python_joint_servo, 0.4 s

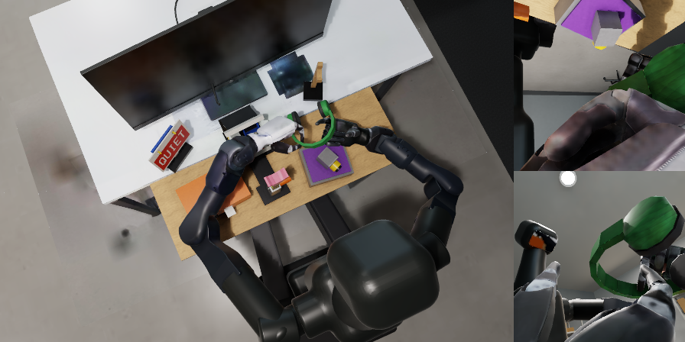R joints -24 -45 29 3 100 15 32, 404 -184 271, -12 58 81, 77 57 -30, 83, tips 18 71 174, 19 168 186, 0 92 117, -19 97 120, -36 104 117. L joints -68 26 -46 11 -15 0 -40, 408 -88 258, -58 -56 -60, 58 -80 18, 6, tips -2 102 160, -2 132 172, 10 97 113, 24 100 112, 41 104 109. Camera 177 167 1456, 18 -8 -98, -44 -90 0
right.servo_j([-0.414, -0.783, 0.506, 0.060, 1.752, 0.268, 0.557])
right.gripper.move(0.083)
right.move_thumb(0.018, 0.071, 0.174)
right.move_index(0.019, 0.168, 0.186)
right.move_middle(0.000, 0.092, 0.117)
right.move_ring(-0.019, 0.097, 0.120)
right.move_little(-0.036, 0.104, 0.117)
left.servo_j([-1.181, 0.462, -0.805, 0.192, -0.263, -0.006, -0.691])
left.gripper.move(0.006)
left.move_thumb(-0.002, 0.102, 0.160)
left.move_index(-0.002, 0.132, 0.172)
left.move_middle(0.010, 0.097, 0.113)
left.move_ring(0.024, 0.100, 0.112)
left.move_little(0.041, 0.104, 0.109)

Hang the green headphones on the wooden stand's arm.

right.gripper.move(0.033)
right.move_thumb(0.016, 0.088, 0.172)
right.move_index(0.017, 0.144, 0.187)
left.servo_j([-1.154, 0.442, -0.811, 0.196, -0.224, -0.013, -0.637])
left.gripper.move(0.000)
left.move_thumb(-0.002, 0.101, 0.161)
left.move_index(-0.002, 0.133, 0.172)
